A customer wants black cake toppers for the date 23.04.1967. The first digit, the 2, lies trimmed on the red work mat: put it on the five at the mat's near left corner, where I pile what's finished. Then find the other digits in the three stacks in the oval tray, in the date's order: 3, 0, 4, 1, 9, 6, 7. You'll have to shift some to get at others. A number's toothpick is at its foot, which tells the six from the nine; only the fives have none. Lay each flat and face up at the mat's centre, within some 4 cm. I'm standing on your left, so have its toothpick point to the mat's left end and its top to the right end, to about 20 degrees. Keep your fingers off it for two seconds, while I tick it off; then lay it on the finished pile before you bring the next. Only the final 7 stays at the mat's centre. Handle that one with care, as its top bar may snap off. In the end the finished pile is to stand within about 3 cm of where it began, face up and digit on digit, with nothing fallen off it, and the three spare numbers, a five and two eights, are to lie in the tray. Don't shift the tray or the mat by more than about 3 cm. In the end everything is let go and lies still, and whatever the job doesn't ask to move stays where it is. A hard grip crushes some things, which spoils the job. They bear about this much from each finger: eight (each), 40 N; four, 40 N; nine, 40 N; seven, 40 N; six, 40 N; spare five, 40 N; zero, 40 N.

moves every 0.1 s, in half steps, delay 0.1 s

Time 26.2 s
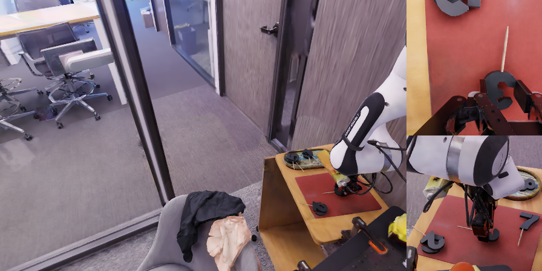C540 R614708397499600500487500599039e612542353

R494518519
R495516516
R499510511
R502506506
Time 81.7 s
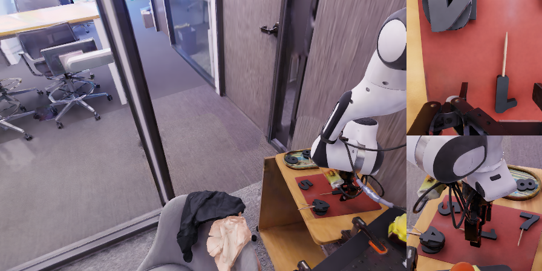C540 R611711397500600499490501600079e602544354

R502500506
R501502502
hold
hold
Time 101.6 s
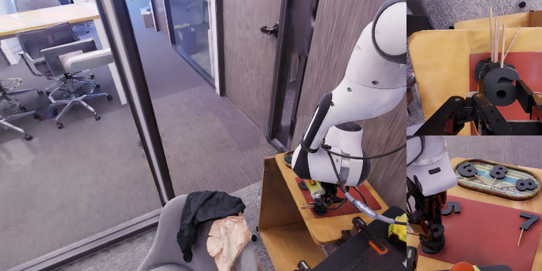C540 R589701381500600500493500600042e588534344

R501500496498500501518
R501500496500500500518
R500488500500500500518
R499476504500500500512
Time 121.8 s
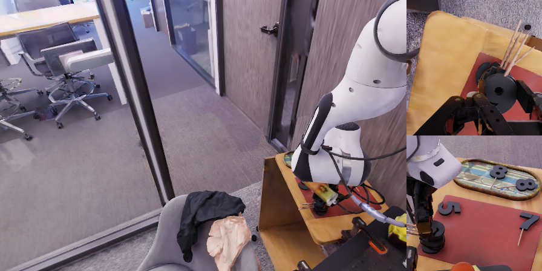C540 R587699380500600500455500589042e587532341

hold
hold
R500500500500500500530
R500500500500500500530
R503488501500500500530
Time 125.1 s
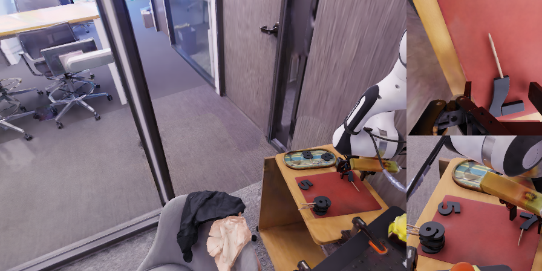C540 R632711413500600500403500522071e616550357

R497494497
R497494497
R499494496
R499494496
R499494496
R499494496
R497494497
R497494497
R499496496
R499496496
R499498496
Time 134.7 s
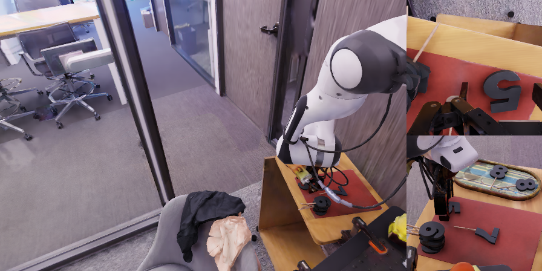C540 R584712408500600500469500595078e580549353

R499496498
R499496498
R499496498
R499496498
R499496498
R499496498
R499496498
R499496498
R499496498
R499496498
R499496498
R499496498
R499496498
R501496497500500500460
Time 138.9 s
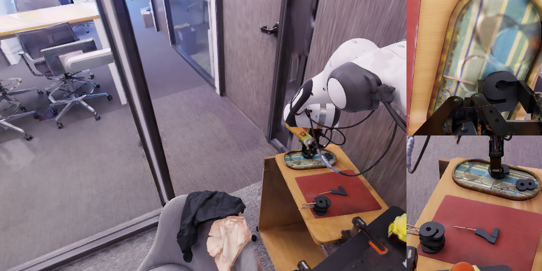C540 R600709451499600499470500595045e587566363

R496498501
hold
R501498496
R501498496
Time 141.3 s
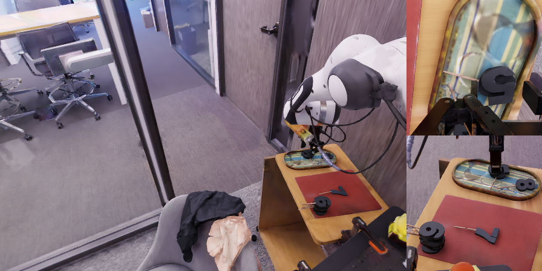C540 R600701451500600500469500595059e587561361

R498366494
R497380491
R496422489
R497458491
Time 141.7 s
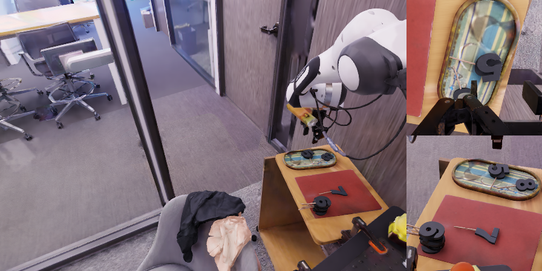C540 R599683451499600500469500595059e587550356

R500484494
R501496497
R501496502
R500492506
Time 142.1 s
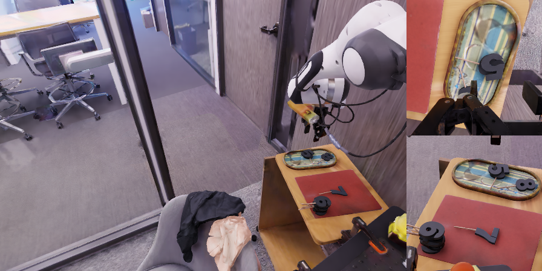C540 R599682449499600499469501595059e587548354

R499492509
R499492509
R501494508
R500496506
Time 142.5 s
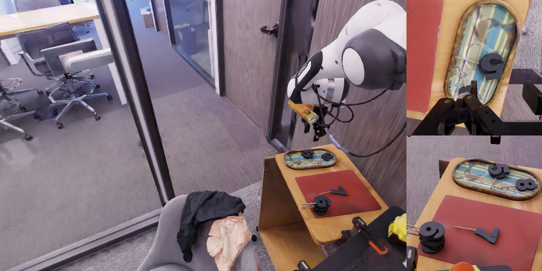C540 R599682450500600500470500595059e587548354

R502498506
R499500504
hold
hold
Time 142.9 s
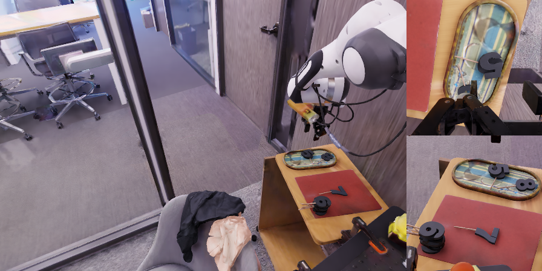C540 R599681450500600500470500595059e587547354

hold
hold
hold
hold
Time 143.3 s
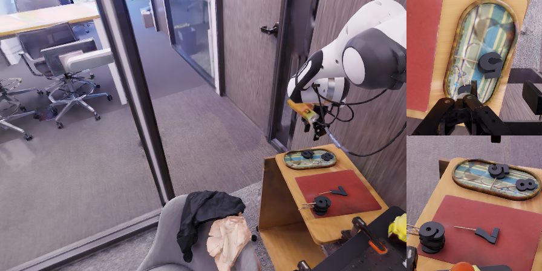C540 R599681450500600500470500595059e587547354

hold
hold
hold
hold
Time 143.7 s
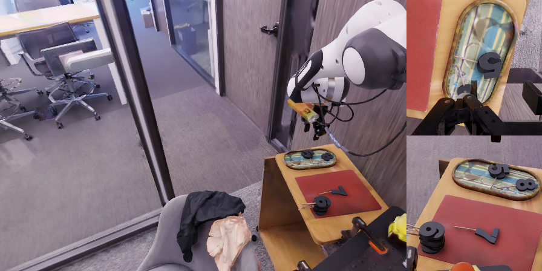C540 R599681450500600500470500595059e587547354

hold
hold
hold
hold
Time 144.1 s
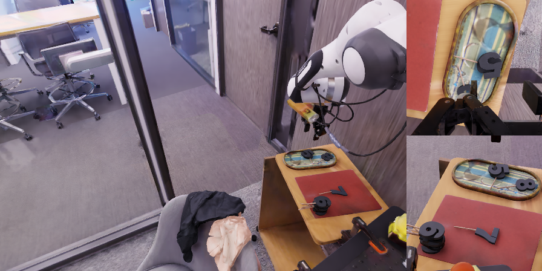C540 R599681450500600500470500595059e587547354

done
